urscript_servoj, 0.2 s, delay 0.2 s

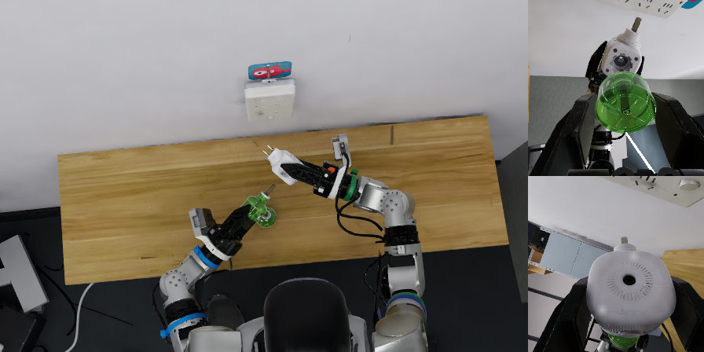R joints -40 -17 -2 22 75 63 29, 334 17 239, 36 93 8, 37 -6 -93, 55. L joints -7 12 16 10 -90 66 -36, 256 87 203, 67 -67 31, -10 34 94, 44. Camera 28 64 1481, 22 0 -97, -2 -100 0
servoj([-0.7031, -0.2919, -0.0436, 0.3768, 1.3084, 1.0956, 0.5114]) # right
rq_move(80) # right
servoj([-0.1268, 0.2116, 0.2832, 0.1720, -1.5722, 1.1465, -0.6275]) # left
rq_move(113) # left

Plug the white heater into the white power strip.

servoj([-0.7035, -0.2927, -0.0423, 0.3782, 1.3070, 1.0954, 0.5124]) # right
rq_move(211) # right
servoj([-0.2015, 0.1106, 0.2753, 0.1640, -1.6031, 1.0880, -0.4924]) # left
rq_move(131) # left
